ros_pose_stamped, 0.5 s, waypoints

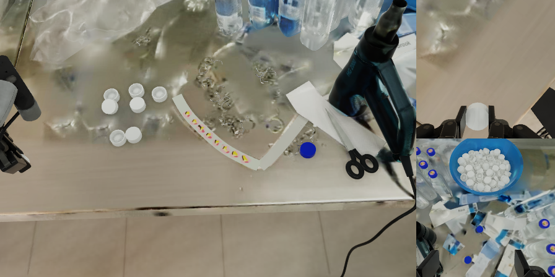R 354 -440 388, 47 -1 -88, 0 -100 1, 89. L 311 399 63, -2 0 -100, -82 -57 1, 29. Camera -17 8 700, 47 7 -88, -3 -99 -10
right_pose: {position: {x: 0.3535, y: -0.4396, z: 0.3877}, orientation: {x: 0.970, y: 0.001, z: 0.245, w: 0.005}}
right_gripper: {position: 0.0891}
left_pose: {position: {x: 0.3109, y: 0.3988, z: 0.0626}, orientation: {x: 0.886, y: -0.464, z: -0.008, w: 0.004}}
left_gripper: {position: 0.0293}

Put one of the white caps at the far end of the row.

left_pose: {position: {x: 0.3043, y: 0.4225, z: 0.0382}, orientation: {x: 0.869, y: -0.495, z: -0.004, w: -0.005}}
left_gripper: {position: 0.0000}
